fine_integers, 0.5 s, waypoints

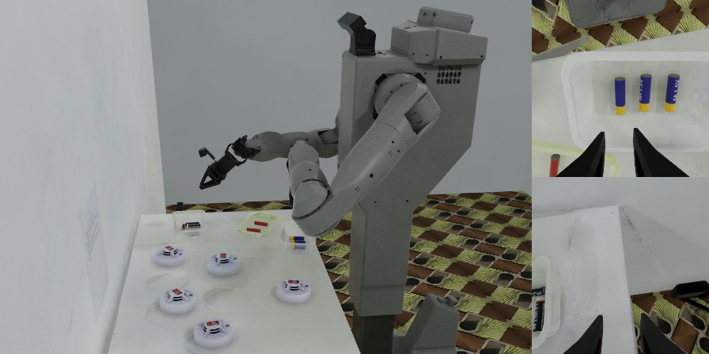R 598 -278 116, 74 -3 -68, -13 -99 -9, 29. L 278 -11 99, -1 0 -100, 17 99 0, 22. Base. Camera 575 1751 884, -10 -93 -34, -99 10 0
59760,-27828,11577,-28356,2393,-12495,2875,27755,-1109,9867,-2708,-31183,29,2204,0,0,0

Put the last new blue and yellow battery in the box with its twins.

59778,-27850,11605,-28365,2376,-12481,3046,28387,-900,12973,-2753,-31365,-37,2229,-5,-2,-3
